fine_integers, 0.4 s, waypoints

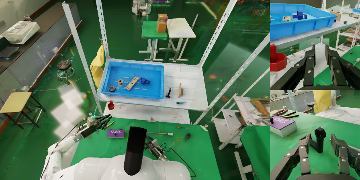R 376 -76 55, 75 65 -13, 64 -76 -12, 43. L 418 195 313, 65 -76 2, -76 -65 6, 19. Camera -117 1 1281, 65 1 -76, 4 -100 3
37640,-7617,5463,-19430,-5898,-16211,4270,41820,19497,31319,16942,-7175,16775,1939

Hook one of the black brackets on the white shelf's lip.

39047,-5890,3042,-19403,-5979,-16199,4362,41822,19503,31311,16947,-7173,16759,1964
